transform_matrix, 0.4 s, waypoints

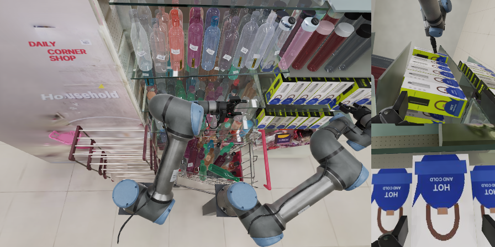R 578 -1016 89, 89 1 -45, 0 100 1, 87. L 484 -336 160, 7 -99 -9, -28 6 -96, 87. Camera -105 3 1081, 46 0 -89, 2 -100 1
right matrix: -0.452 -0.003 0.892 0.578 0.007 1.000 0.007 -1.016 -0.892 0.009 -0.452 0.089; gripper: 0.087
left matrix: -0.958 -0.278 0.072 0.484 -0.093 0.064 -0.994 -0.336 0.271 -0.959 -0.087 0.160; gripper: 0.087

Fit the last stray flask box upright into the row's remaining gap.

right matrix: -0.451 -0.003 0.892 0.569 0.002 1.000 0.005 -1.016 -0.892 0.004 -0.451 0.085; gripper: 0.047
left matrix: -0.958 -0.276 0.071 0.484 -0.093 0.064 -0.994 -0.336 0.270 -0.959 -0.087 0.160
